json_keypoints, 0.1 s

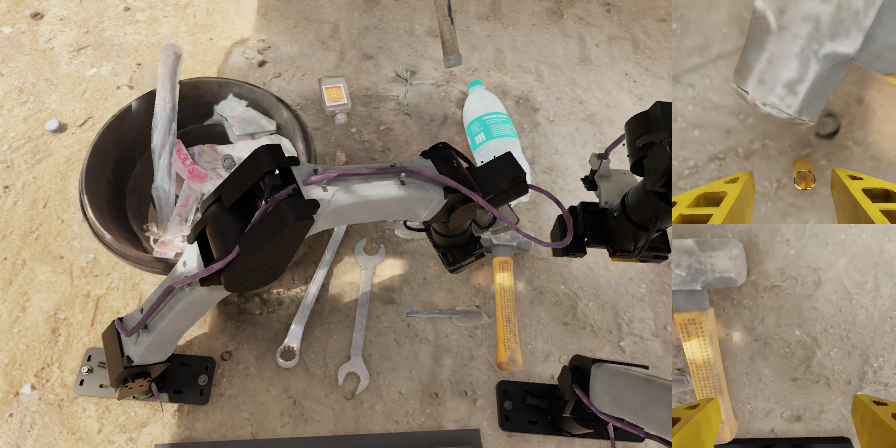R 197 -320 131, 7 1 -100, 0 -100 -1, 68. L 238 -152 29, 14 -25 -96, -89 -46 -1, 39. Camera -113 12 734, 48 4 -88, 8 -100 -1
{"right": {"points": [188.5, -320.5, 250.4, 196.7, -275.7, 131.0, 197.0, -363.8, 130.4]}, "left": {"points": [222.2, -122.1, 144.1, 212.3, -165.2, 28.7, 264.6, -137.9, 29.1]}}

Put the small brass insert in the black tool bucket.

{"right": {"points": [188.7, -320.3, 250.4, 196.7, -275.6, 130.9, 197.0, -363.8, 130.5]}, "left": {"points": [219.1, -125.3, 127.3, 209.0, -168.1, 11.8, 261.5, -140.6, 12.2]}}
